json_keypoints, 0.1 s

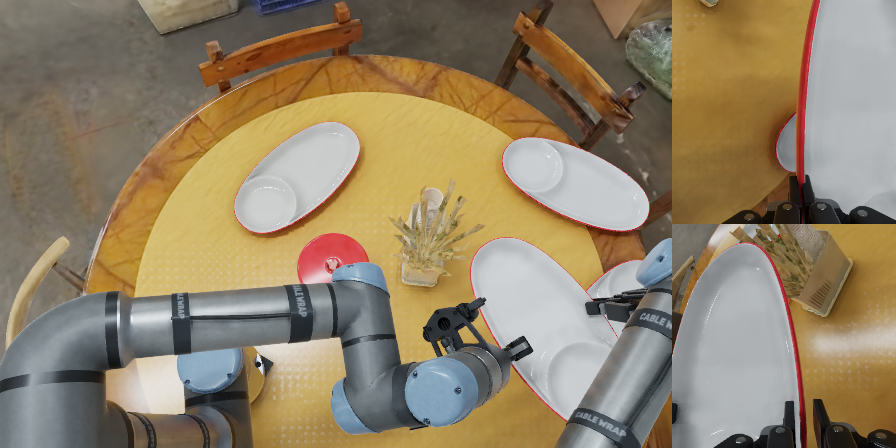R 390 -285 328, -23 63 -74, 70 -43 -57, 16. L 238 -188 331, 47 -31 -83, 70 -44 56, 5. Camera -25 -24 1316, 31 18 -93, 50 -87 0
{"right": {"points": [417.6, -360.9, 416.9, 377.9, -277.6, 338.1, 403.0, -292.9, 317.5]}, "left": {"points": [181.3, -151.5, 429.8, 246.8, -193.6, 337.6, 229.6, -182.8, 323.8]}}

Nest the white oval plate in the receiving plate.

{"right": {"points": [417.4, -360.6, 416.3, 383.3, -280.6, 333.0, 397.4, -289.1, 321.5]}, "left": {"points": [181.4, -151.6, 429.8, 245.1, -192.6, 336.3, 231.1, -183.9, 325.0]}}
